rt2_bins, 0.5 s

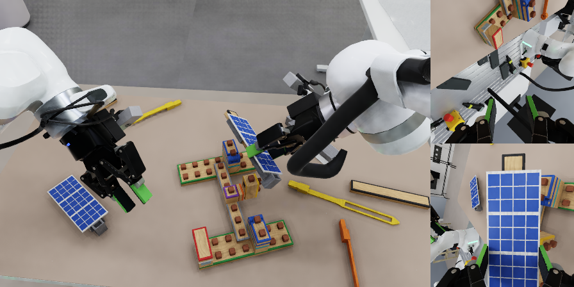R 442 -90 181, -2 71 -70, 41 -63 -66, 72. L 286 139 222, -47 -62 -63, 4 -73 69, 48. Camera 7 -29 738, 63 5 -77, 8 -100 0

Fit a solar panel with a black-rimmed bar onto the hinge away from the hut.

0 135 138 128 113 123 89 162 127 167 131 154 140 164 116
